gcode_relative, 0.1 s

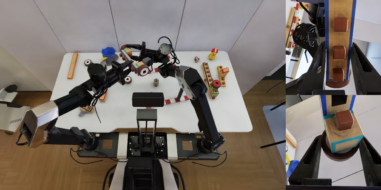R 383 104 283, 2 97 23, 35 -22 91, 51. L 270 77 311, 72 -68 -14, 22 3 98, 31. Camera -173 1 859, 47 3 -88, 3 -100 -2

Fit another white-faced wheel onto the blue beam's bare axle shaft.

T1 G91 G1 X-0.5 Y-0.2 Z0.4 A-0.7 B-0.1 C-0.6 S10.0
T2 G91 G1 X0.1 Y0.0 Z0.4 A-0.1 B-0.2 C0.0 S0.0
